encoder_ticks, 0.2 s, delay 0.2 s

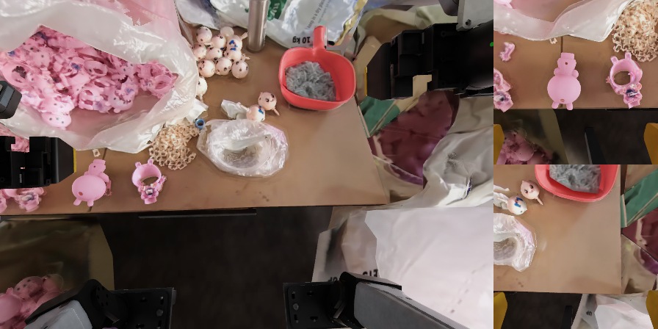R joints -12 76 98 -82 -7 -12, 279 -252 322, 50 1 -87, 4 -100 1, 93. L joints 26 62 65 -70 12 23, 222 287 219, 44 0 -90, 1 -100 1, 93. Camera 56 -17 547, 43 -5 -90, -4 -100 4
1916,2916,3162,1113,1972,1910,93,2341,2755,2793,1255,2179,2311,93

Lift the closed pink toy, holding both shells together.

1916,2916,3162,1113,1972,1910,93,2460,2679,2630,1354,2274,2450,93
